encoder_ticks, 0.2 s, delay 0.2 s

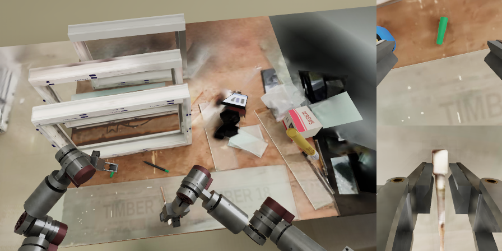R joints 159 -109 -112 -47 26 101 -135, 320 40 33, 3 23 -97, -13 97 22, 16. L joints 21 80 -51 -70 -41 108 -39, 530 287 117, 23 -4 -97, -21 -98 -1, 81. Camera 68 -41 1226, 49 -3 -87, -11 -99 -2
3860,803,774,1514,2341,3198,509,16,2288,2954,1471,1248,1576,3276,1600,81

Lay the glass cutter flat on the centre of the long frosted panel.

3857,802,771,1518,2339,3190,509,0,2288,2954,1471,1248,1576,3276,1600,82
